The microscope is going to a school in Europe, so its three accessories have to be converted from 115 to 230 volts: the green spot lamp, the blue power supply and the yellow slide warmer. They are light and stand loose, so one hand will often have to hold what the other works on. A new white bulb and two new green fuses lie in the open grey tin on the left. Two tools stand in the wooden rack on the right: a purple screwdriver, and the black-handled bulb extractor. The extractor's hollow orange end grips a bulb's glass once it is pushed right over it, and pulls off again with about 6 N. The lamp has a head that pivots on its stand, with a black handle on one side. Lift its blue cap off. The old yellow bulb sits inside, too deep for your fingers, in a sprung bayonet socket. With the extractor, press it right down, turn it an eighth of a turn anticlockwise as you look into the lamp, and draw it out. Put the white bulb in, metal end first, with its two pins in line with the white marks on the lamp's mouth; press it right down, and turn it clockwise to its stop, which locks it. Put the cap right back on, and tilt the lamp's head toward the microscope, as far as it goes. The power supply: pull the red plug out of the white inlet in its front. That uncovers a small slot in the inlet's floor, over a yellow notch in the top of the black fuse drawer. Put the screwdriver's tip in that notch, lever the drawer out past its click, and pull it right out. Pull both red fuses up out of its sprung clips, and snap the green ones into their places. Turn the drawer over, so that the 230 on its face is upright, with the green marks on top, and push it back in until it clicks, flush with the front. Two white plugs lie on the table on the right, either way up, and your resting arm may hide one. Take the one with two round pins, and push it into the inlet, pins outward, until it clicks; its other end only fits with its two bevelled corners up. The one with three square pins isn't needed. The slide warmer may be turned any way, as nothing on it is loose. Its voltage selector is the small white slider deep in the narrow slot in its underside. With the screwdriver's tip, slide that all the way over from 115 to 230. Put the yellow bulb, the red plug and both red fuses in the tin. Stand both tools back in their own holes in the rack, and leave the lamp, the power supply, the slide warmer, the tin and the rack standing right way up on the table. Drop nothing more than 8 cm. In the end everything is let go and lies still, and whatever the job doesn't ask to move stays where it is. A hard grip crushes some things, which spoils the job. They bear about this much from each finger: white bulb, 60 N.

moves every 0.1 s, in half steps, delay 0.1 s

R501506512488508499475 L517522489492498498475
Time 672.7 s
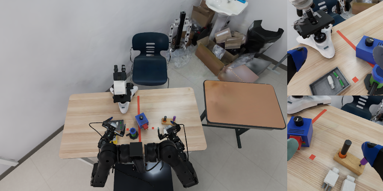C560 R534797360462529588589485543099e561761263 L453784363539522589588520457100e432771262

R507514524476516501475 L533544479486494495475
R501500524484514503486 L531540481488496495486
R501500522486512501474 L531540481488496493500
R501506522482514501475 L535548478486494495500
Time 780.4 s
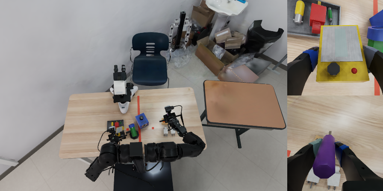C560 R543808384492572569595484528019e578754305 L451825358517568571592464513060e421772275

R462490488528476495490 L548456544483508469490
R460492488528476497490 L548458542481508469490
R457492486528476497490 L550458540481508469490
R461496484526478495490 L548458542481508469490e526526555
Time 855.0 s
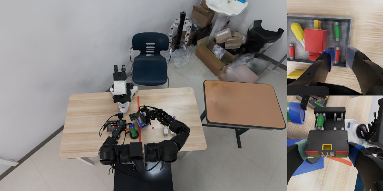C560 R485805381423560522470436571054e561759330 L447836377481589541598514515015e436781306

L504512510496492506500
L502512508496494506500
L497504512500496504500
L498506508
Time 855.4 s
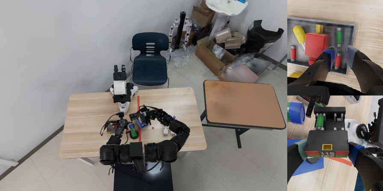C560 R485805381423560522470436571054e561759330 L448838378476589538596517520015e442782308

L498512506e520504499
L498514506e522504501
L502510502
L498506498
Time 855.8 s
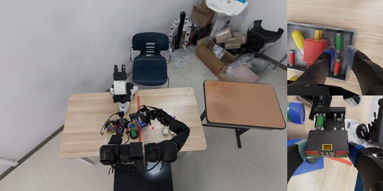C560 R485805381423560522470436571054e561759330 L447840380476589538596518520015e445782309

hold
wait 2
L500508502500500498500
L498514506500500496500
L498514504
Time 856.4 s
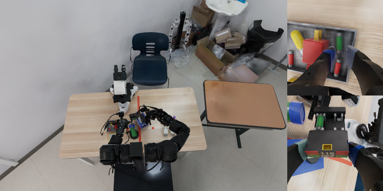C560 R485805381423560522470436571054e561759330 L447842380476589538597517520015e445782309

L498510506
L500512506500500496500
L498514506
L498510504
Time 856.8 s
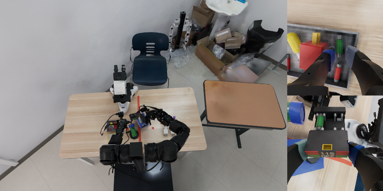C560 R485805381423560522470436571054e561759330 L446844381477589538597516520015e445782310

L502506504498500496500
L504506504
L504504502500502498486
L504500500500502498486
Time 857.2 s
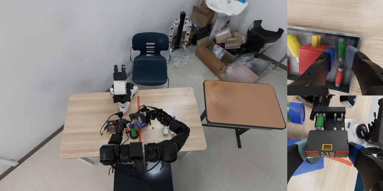C560 R485805381423560522470436571054e561759330 L446845382478590538597515520010e446782311

L502500500500500498492
L502500500500500498492
L500500500500500500492
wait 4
L505480488
L507460476498500502492
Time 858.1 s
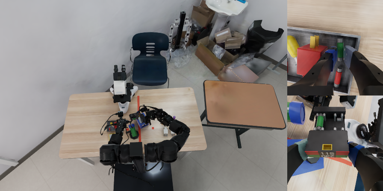C560 R485805381423560522470436571054e561759330 L447844381480590538597514520009e445782310

L507452480504512504492
L509452488512524507492
L506458492516532507492
L508466494516534507492
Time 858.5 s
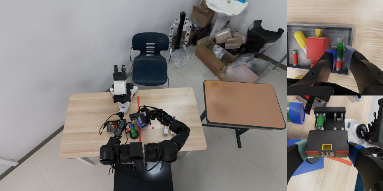C560 R485805381423560522470436571054e561759330 L449835378483587546598516507009e440783303

L504468496518534507492e476500463
L506468496516534507492e476498465
L504468494516532507492
L502466498518532509492
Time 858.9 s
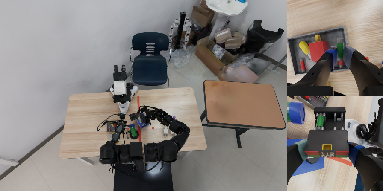C560 R485805381423560522470436571054e561759330 L450828378492581559597520486009e434782297

L506468496518534507492
L510468494516534507492
L512468495516534509492
L518468495516534507492
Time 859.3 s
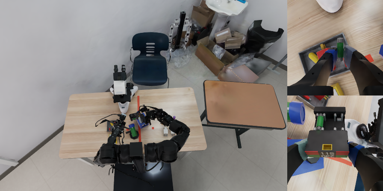C560 R485805381423560522470436571054e561759330 L452822377504573568590527466009e427779293

L518470495516534507492
L518468495516534507492
L520468495516534509492
L522468495518532509492
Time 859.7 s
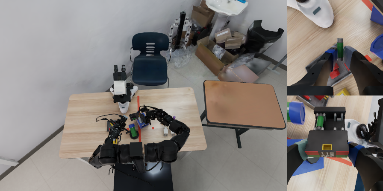C560 R485805381423560522470436571054e561759330 L456815377518565573579535449009e421775291

L528470495518534509492
L530472493516534509492
L532468497516534509492
L532464501518534507492
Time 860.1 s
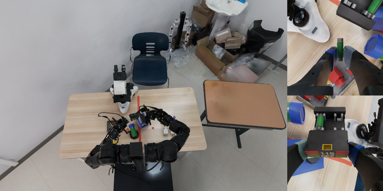C560 R485805381423560522470436571054e561759330 L463810375533559574563545437009e417772291

L534462501520534507492
L534466499518532509492
L538466498516534509492
L536464500518534507492
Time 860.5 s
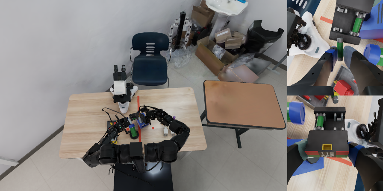C560 R485805381423560522470436571054e561759330 L470803375548552571545555429009e414770293

L534466499518532507492
L532472499518532509492
L522488507512520505492
L507504512504504502492
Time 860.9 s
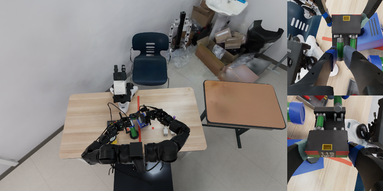C560 R485805381423560522470436571054e561759330 L477797375561546565529564429009e413769297

L501514512
L504508510
L499508512
L503508512
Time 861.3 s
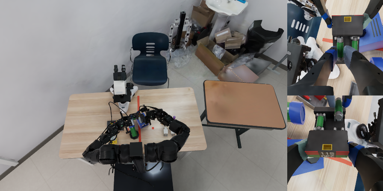C560 R485805381423560522470436571054e561759330 L477799377560546566529564429009e414770298

L506510510
L504506506
L500502504
hold
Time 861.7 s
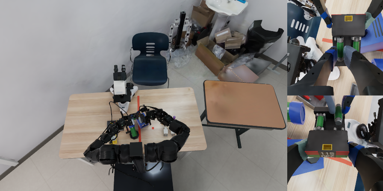C560 R485805381423560522470436571054e561759330 L477801378560546565529563428009e415770299

hold
hold
L502502504
L502504506
L504508508
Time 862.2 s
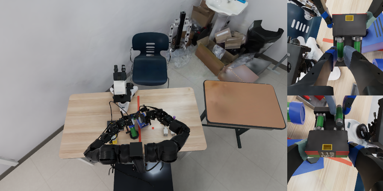C560 R485805381423560522470436571054e561759330 L478801378560546566529564429009e416771300

L502510510
L502508508
L502508508
L504508510
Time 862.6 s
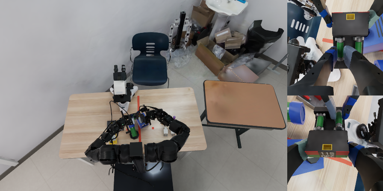C560 R485805381423560522470436571054e561759330 L478803380560546565529564429009e417772301

L504506510
L501508512
R498498498 L499510512
R494496496 L497510512
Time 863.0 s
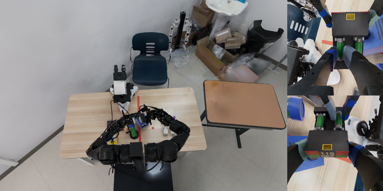C560 R486806382425561523470436571054e561759330 L480804381561546565528563428009e418772303

R494496494 L495510514
R496498498 L499512514
R494496496 L497510512
R492494494 L494508510
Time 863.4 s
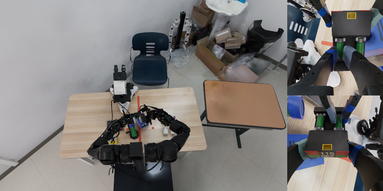C560 R487806382425562524470436571054e561759330 L481805383562545564528563428009e419773304

R490494494 L492506508
R488494491498496504490 L492506506
R488494491498496504490 L490506506
R488492491498498506490 L490506506
R488494493498498506490 L490506506
R490494492 L490506506
R490494494 L490506506
R488494493 L486500499
R490494494 L482496491500496504492
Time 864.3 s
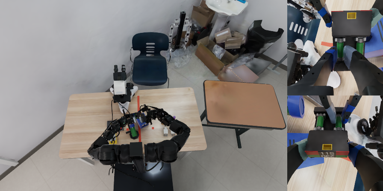C560 R487806382425562524470436571054e561759330 L481805383562545564528564428009e419773304

R490494492 L486496491
R496498498 L492500496
L494502498498498502514
L494504500498498502509
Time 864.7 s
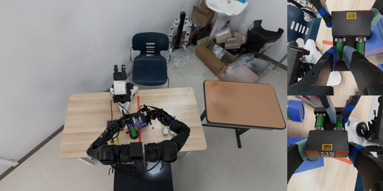C560 R485805381423560522471437572054e561759330 L479804382561546565528564429011e418772303

L494504500498498502505
R508504506 L496504500
R508504506 L496504500
R508504504 L496502500
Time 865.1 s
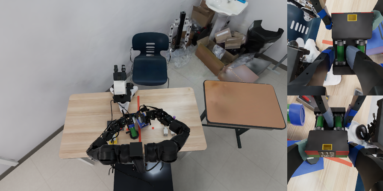C560 R484805380423560521471437572054e561759330 L479804382561546565528564428017e418772302

R508504504 L491484482
R506504504 L486466461
R511496486516498503490e523492485 L492460452496510492500
R515488469530496509490e542494464 L498466448491516486500
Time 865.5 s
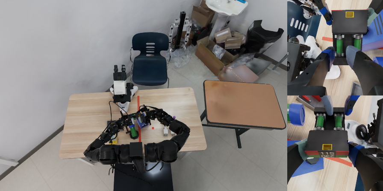C560 R484803381421556525473432568054e563759328 L477799376562547563528562426017e414769299

R518488453534492509490 L492472454489518485525
R512490448534492511490 L494474454487518487525
R510484452533492513490 L492476458487516487518
R512486454534494511490 L494474456489518485506
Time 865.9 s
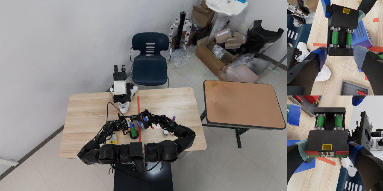C560 R487799373415541534477414546054e570758320 L475795367573547551524551418044e408762295

R514486455532494511490 L492476456487518487500
R512486452532494511490 L492476456487518487500
R514486455534494511490e518502457 L492476456487516485500e474452499
R512486454534494511490e514504459 L490480456485516485500e476450501
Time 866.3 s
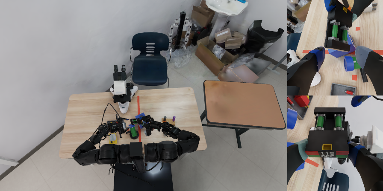C560 R489795364410525537482404522054e574757313 L473790357582543537519540410046e403755293

R514484461533494513490 L490482456487518487500
R516480465533496513490 L492476458487516487500
R517484467534496511490 L496480460487516487500
R515490467528496509490 L500484462487516487500
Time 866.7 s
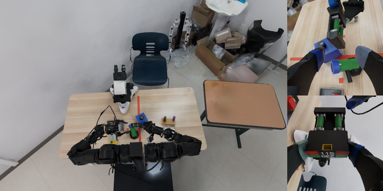C560 R490790355407505535493400495054e576757307 L471786349589539522510530405046e400747293

R511496478518498507490 L501490472490510492500e494478506
R511500486514500503490e499508478 L509500486496504496500e496488510
R510500490514502503490e497510476 L518498499
R508500492510502502490 L522496503
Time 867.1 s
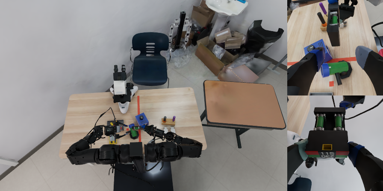C560 R492788351406497534497402483054e576757304 L472786345591537516507525403046e399745294

R504500492508500502490 L520498503
R506498494508500502490 L520498501500502496500
R506500494508500502490 L520498501
R506500492508500502490e486526455 L518498501e501500516
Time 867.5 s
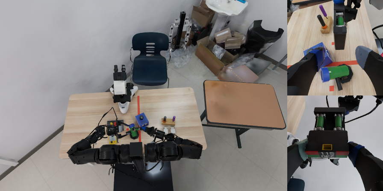C560 R492788349405494532499403476054e576759301 L475786345592536516507525403046e400747295

R504500496506502502490 L514498501e499494516
R504502502 L508498500
R504502504 L502496502
R502502502
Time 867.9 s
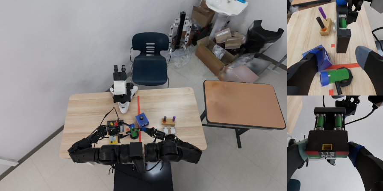C560 R493787348405492532500404474054e574761297 L477786345592535515507525403046e400748296

R502504502 L502496500
L502496500
hold
hold
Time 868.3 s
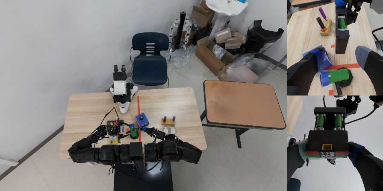C560 R493788348406492532499403474054e574762297 L477786345592535515507525403046e400748297

hold
L508504502502502500500
L514510503
L516512503
L512512503
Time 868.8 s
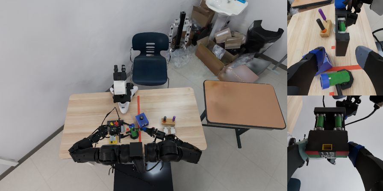C560 R493788348406492532499403474054e574762297 L479787345593535515506525403046e401749297

L512512505502502502500
L512512503e503502516
L508508502e499496514
L504506502
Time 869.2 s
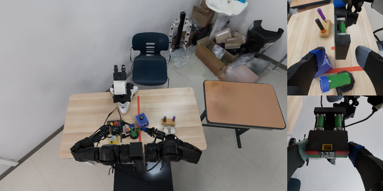C560 R493788348406492532499403474054e574762297 L482789345593535514504526404046e402751299

L504504504
L502504502500500500460
L502502500500500500460
L500502500500500500469
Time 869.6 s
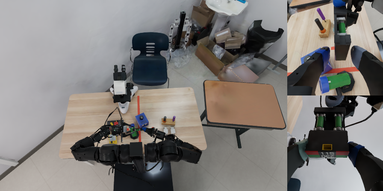C560 R493788348406492532499403474054e574762297 L482789346593535514504526404020e402751300

L500502502502500500481
L500502502502500500481
L500502502500500500481
hold
hold
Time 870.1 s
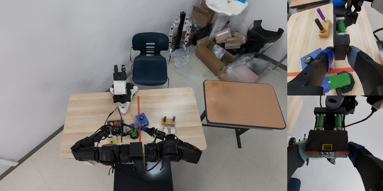C560 R493788349406492532499403474054e574762296 L482789346593535514504526404020e402751300

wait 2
R500500498498500500529
R500500498500500500529
R500500500500500500524
R500500502500500500506 L502496498
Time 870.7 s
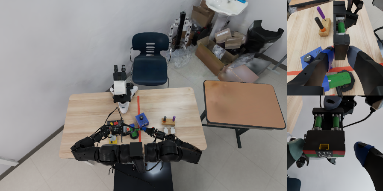C560 R493788348406492532500403474081e574762296 L482790346592536514504526404020e402751300

L502496498
hold
hold
R502500500484500499500 L502498496516500499490
R502500498468500497500 L502496494532500499490
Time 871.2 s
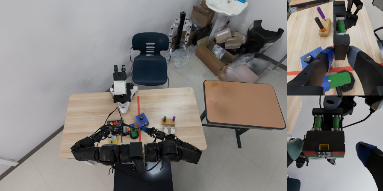C560 R493788349406493534500402479082e575761297 L482789347592535517505532405020e402751299

R500498494464498496500 L500498490536500502490
R500498492466498497500 L500498494536500502490
R500498494466498497500 L500498494536500502490
R502498494466498497500e508486492 L500500494536500502490
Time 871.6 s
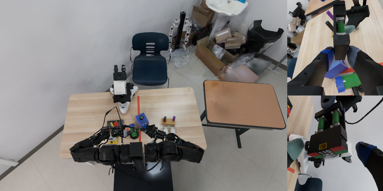C560 R494788349406504535498400505082e577757297 L482789347592530527505557418020e401750297

R502496496466500497500e508488492 L502502494536500502490
R506496502466504497500 L502502496536500502490
R504498498466500497500 L500502496536500502490
R502498498466500497500 L500500496538500502490
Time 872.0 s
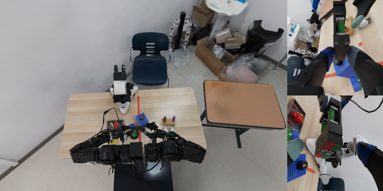C560 R494788348407515533496405531082e579754297 L482788347591523535504577437020e401750296

R502496498468500497500 L500500496538500502490
R502496498466500497500 L500502496536500502490
R504496498466500497500 L500504498536498502490
R504496500468500497500 L500504498536498502490
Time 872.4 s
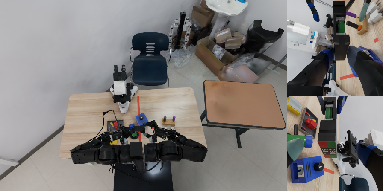C560 R495788348407524529495417555082e580752298 L482788346591514540503592461020e401751295

R504498500468500497500 L500502500536498502490
R504498500466500497500 L498500502538498502490
R504498500466502497500 L498500502538498502490
R504498502466502497500 L498502500538496502490e513528481
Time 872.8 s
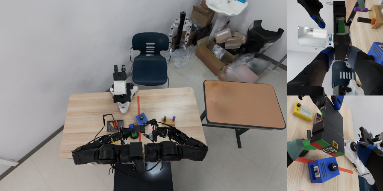C560 R495788347408532523495434575082e580751300 L482788346591503542502599488020e403755294

R504498500466500497500 L498500500538496502490e517530477
R504498502468500497500 L498500502536496500490
R506500504468502497500 L498500502538496502490
R504502504466502497500 L498500502538496502490
